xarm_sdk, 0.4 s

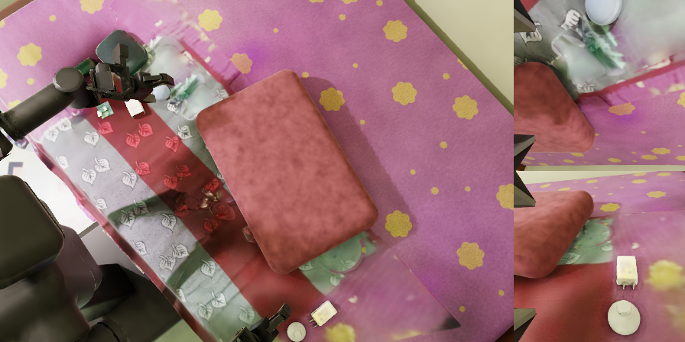R 296 -425 160, 70 7 -71, -71 -2 -71, 106. L 428 329 160, 64 -31 -71, 66 -26 71, 106. Camera 344 -256 1368, 12 16 -98, 80 -61 0
right.set_servo_cartesian([296.2, -424.7, 160.3, -134.9, 2.3, -86.5])
right.set_gripper_position(845)
left.set_servo_cartesian([428.0, 329.0, 160.2, 135.0, 2.3, 66.3])
left.set_gripper_position(844)

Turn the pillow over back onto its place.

finish()
